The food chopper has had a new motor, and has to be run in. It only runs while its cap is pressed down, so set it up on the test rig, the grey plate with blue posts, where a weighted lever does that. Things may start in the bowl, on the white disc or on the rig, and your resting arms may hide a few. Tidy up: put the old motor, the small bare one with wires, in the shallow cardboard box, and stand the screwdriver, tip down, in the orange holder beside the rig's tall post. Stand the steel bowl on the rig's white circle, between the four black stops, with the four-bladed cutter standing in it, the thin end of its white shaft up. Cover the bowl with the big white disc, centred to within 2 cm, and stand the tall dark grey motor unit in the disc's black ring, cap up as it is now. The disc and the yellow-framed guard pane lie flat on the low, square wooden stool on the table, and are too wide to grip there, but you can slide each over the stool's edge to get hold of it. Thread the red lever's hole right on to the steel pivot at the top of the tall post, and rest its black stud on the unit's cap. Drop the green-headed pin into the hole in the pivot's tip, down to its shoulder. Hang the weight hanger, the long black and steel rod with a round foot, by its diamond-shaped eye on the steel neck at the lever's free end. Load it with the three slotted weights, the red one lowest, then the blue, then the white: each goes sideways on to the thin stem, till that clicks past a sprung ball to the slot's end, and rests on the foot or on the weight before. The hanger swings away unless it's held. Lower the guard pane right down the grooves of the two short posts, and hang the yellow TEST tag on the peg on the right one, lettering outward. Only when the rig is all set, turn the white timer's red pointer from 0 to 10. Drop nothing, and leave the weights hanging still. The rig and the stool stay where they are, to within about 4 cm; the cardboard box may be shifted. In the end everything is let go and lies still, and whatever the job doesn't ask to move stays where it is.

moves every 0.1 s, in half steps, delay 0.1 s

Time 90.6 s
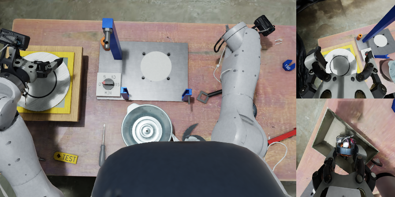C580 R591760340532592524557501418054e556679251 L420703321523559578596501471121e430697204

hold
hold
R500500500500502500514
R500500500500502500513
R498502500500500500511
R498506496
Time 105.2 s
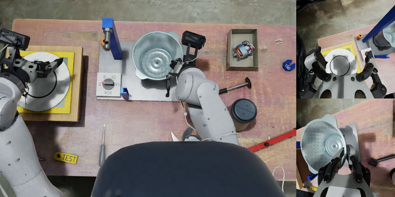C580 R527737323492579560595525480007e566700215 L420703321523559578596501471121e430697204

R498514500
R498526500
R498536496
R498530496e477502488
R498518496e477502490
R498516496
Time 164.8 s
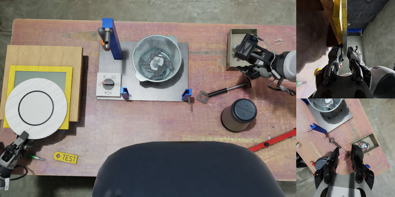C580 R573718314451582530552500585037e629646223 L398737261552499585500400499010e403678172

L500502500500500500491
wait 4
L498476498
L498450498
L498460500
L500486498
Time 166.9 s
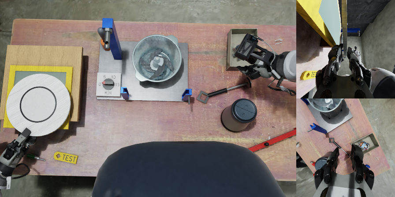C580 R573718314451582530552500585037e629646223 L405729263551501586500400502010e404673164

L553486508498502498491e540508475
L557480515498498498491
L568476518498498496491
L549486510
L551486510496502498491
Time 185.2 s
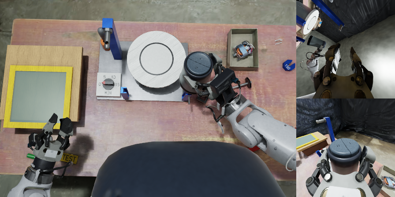C580 R532702312436502577577500564098e625663216 L439696270535490593431430518027e406656148

R453476532504500506490
R447482543
R436478548504500504490
R453476534504500504490
R453474534504500506490
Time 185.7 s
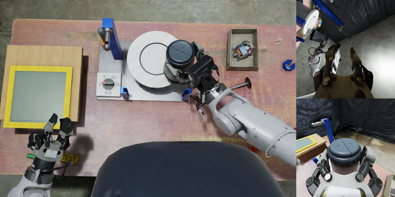C580 R520702320437502577578501563098e616671225 L439696270535490593431430518027e406656148

R445480543
R440476545503502506490e449534532
R453474534e460526523
R466490525503500506490
R474506520
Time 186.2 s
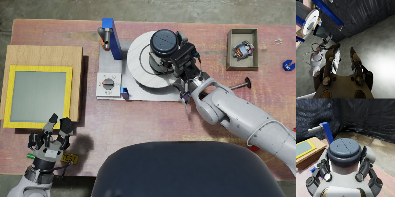C580 R508702328438502578578503562098e607677231 L439696270535490593431430518027e406656148

R475504518
R477498514
R481494514
R485492511504500504490
R489492507
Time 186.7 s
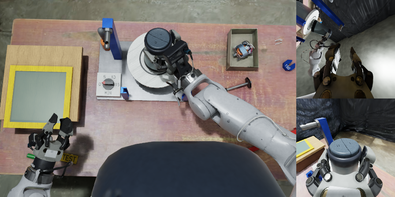C580 R504707332438503578578504562098e602680234 L439696270535490593431430518027e406656148

R492494503
R494498503
R494500501
R496498500
R496498500
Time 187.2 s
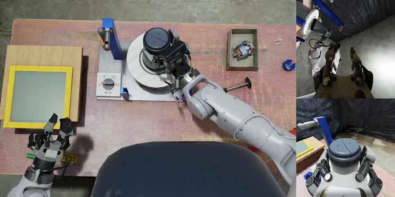C580 R504708333438501578578503562098e600681234 L439696270535490593431430518027e406656148

R496496500
R498496498
R498498498
R498496498
R498496498
R498496498
R496496498
R496496498
R498498500
R498496500
R498496498
hold
hold
hold
R498498500
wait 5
R498498500500500500523
R498498500500500500523
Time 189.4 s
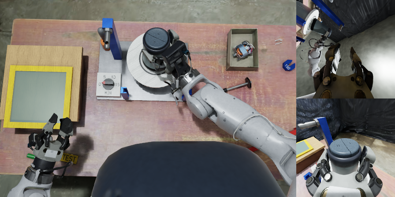C580 R503708333438500578578503562099e600681234 L439696270535490593431430518027e406656148

R500498500500500500519
R502500500500500500505
hold
hold
R502504502
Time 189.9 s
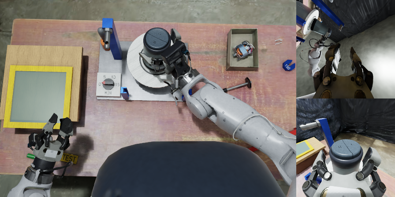C580 R503707332437500578578504563119e600681234 L439696270535490593431430518027e406656148

R502504502
R502502502
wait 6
R520488480
R537476459
R533482463
R515456485
R504422496
R511422489500498496460
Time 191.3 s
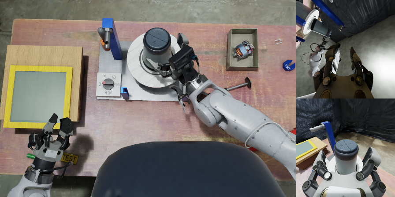C580 R508700327438501578578504562119e608677230 L439696270535490593431430518027e406656148

R524452478499494488460
R539494467496488480460
R545520458494484476460
R543532462494488478469e539470467
R541530460496488478484e535472465
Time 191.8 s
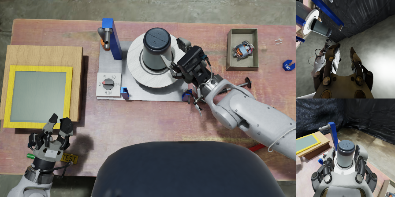C580 R514694319431513572572495569055e618667226 L439696270535490593431430518027e406656148

R544534454494486476500
R543530462494490478500
R543532462494488478500
R542534454494484476500
R541530462496488478500
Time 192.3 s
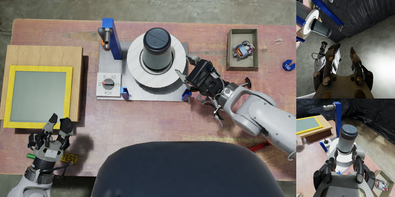C580 R524702309427530562561486578045e626659219 L439696270535490593431430518027e406656148

R541530462494488478500
R542534456494486476500
R541528462496490478500
R541530460494488478500
R542534454494484476500
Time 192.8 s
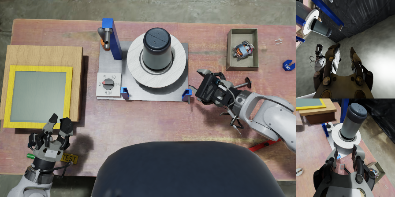C580 R534710299428547551547479585045e631651213 L439696270535490593431430518027e406656148

R541530462494488478500
R539530461494490478500
R542532454494486476500
R539528459494488480500
R539528463494488480500
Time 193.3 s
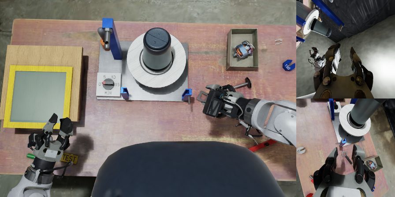C580 R544718288434564540531475592045e633645208 L439696270535490593431430518027e406656148

R542534454494484476500
R539530461494488478500
R539528461494488478500
R540532454494486476500
R537528459494488480500
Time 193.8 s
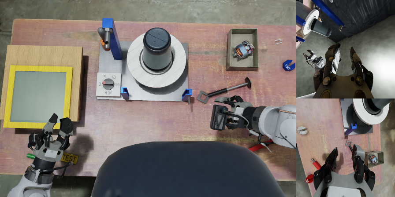C580 R555726278444578529514475596045e634641205 L439696270535490593431430518027e406656148

R536530457492488481500
R542534452492486477500
R536530457494488480500
R536530457494488480500
R542536450492486477500
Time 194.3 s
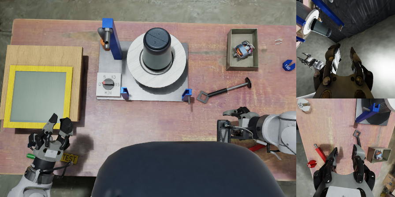C580 R565734268458588519499478598045e635639202 L439696270535490593431430518027e406656148

R534530455492488481500
R534530455492486481500
R542534450492484477500
R534530455492488479500
R534528455492488481500
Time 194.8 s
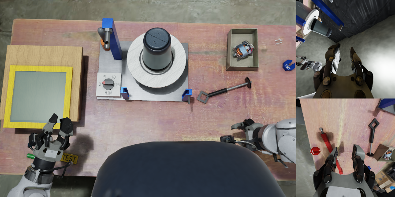C580 R575742258475596510482485597045e635638201 L439696270535490593431430518027e406656148

R534530453492486481500
R532530455492488481500
R516518471495492490500
R510514475497494492500
R514514475497494490500
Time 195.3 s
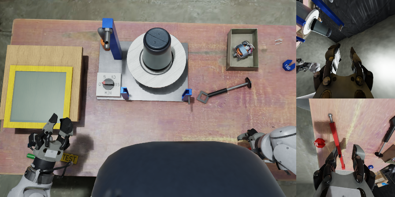C580 R583748250490599505472493596045e635639201 L439696270535490593431430518027e406656148

R514514475495494490500
R510512479495494492500
R506512481496494494500
R507510483498496496500
R507510485498496496500
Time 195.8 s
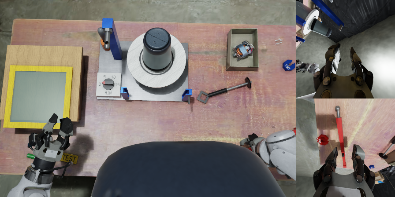C580 R587750245497600502467497594045e635639201 L439696270535490593431430518027e406656148

R509508485498498496500
R509508485497498494500
R507508487
R499506492
R499502494
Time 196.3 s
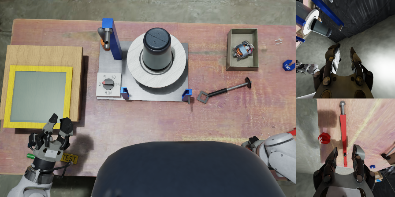C580 R589752243501600501465499594045e635640201 L439696270535490593431430518027e406656148

R499502494
R500502496
R500502496
R500502496
R500502496
R500502496
R500502496
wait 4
R500524498
R500544498498498500500
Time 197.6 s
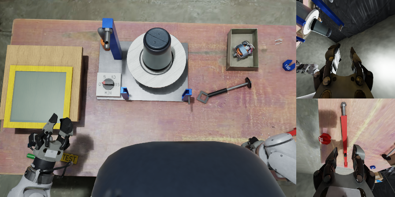C580 R589753243500600501465499594045e635640201 L439696270535490593431430518027e406656148

R500546496
R498526500
R498520500
R498522500
R500524498
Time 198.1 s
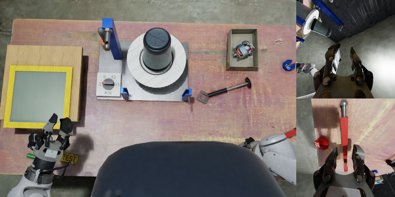C580 R589761243500600500464500593045e634645204 L439696270535490593431430518027e406656148

R500516500
R500512500
R498514502
R498514500
R498514500
